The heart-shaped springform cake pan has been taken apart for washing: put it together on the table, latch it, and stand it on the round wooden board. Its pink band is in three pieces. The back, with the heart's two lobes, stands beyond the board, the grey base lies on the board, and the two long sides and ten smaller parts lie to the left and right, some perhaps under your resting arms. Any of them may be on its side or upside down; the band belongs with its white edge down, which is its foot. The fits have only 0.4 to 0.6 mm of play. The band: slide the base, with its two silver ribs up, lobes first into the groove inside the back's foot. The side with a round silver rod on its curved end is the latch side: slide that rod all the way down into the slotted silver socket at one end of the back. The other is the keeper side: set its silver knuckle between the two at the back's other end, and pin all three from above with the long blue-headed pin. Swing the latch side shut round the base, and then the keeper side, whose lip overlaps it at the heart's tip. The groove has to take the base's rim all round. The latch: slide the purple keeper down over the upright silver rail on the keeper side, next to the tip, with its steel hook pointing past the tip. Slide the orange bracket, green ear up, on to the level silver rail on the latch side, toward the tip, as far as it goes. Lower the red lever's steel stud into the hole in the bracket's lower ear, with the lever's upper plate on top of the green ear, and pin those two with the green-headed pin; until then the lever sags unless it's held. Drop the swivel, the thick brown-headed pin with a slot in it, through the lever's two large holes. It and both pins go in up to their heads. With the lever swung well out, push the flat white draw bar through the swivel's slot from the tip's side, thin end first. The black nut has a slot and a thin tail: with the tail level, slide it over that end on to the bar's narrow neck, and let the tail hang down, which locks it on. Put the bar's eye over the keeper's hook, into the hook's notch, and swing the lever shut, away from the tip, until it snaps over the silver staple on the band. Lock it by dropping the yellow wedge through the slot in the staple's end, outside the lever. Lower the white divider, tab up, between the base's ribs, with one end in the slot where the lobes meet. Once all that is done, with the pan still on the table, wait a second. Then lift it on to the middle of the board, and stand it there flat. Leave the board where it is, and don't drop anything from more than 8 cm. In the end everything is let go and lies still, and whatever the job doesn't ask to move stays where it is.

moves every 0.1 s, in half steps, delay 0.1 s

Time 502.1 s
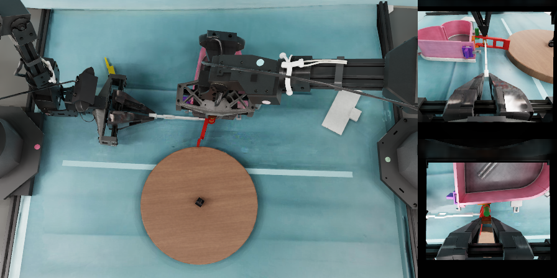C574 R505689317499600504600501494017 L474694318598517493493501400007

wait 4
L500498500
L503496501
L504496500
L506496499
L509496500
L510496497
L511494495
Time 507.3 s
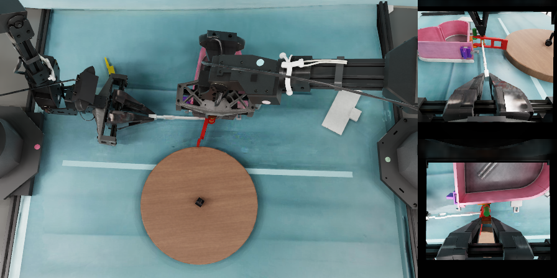C574 R505689317499600504600501494017 L474694318598518490490502401008

hold
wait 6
L500502500499502498493
L500502500499504498493
L499502503499504498493
L498500505499504498493
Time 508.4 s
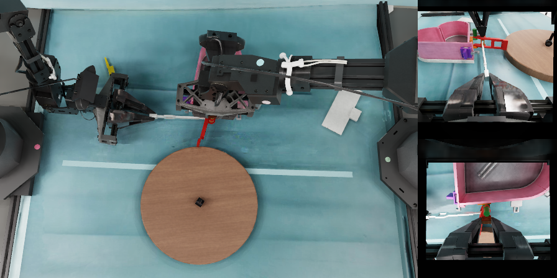C574 R505689317499600504600501494017 L474694318598517489488502401008

L499502503499506498493
hold
hold
hold
hold
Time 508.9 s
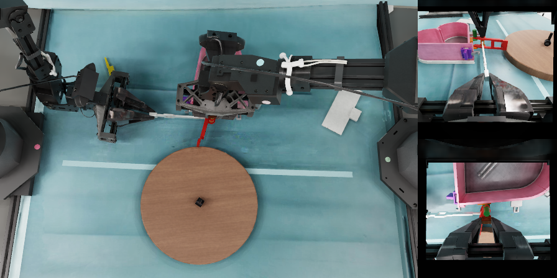C574 R505689317499600504600501494017 L474694319598516487486502401008

hold
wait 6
L502498499
L502496499
L504496498
L506494499
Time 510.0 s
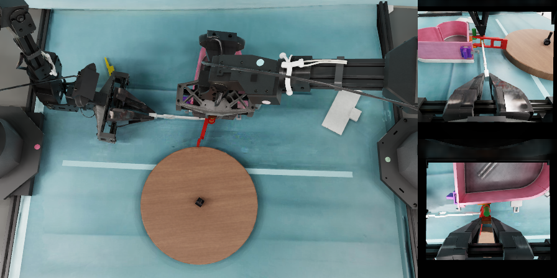C574 R505689317499600504600501494017 L474694319598516486486501401008

L508494498
L510494497
L511494495
L511494495
L508494494
